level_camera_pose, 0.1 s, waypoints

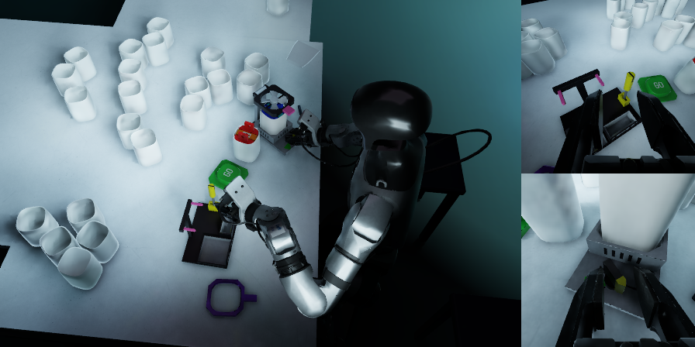R 98 1062 863, -81 47 35, 40 0 92, 30. L -86 916 547, -69 43 59, 65 0 76, 36. Camera 1090, 0 83 56, 100 0 0
R524765466419547535540500592030 L479729387431543559565500576036

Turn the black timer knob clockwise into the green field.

R529766463420547537542500591030 L479729387431543558564500577036
